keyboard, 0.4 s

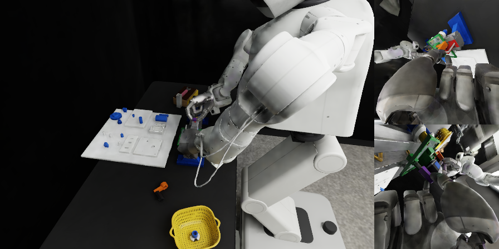R 34 589 800, -22 41 -88, 98 8 -20, 12, tips -41 -85 194, -41 -104 195, -24 -78 97, -5 -82 91, 16 -87 80. L 32 588 640, 15 83 54, -99 9 15, 5, tips -40 87 191, -40 99 191, -25 77 99, -5 79 94, 14 83 85. Camera 733, 0 61 79, 100 0 0

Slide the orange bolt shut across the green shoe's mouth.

R> x12 L> d5 f16 w2 i2 l1 x5 thumb 2 3 -2 index 1 -4 -2
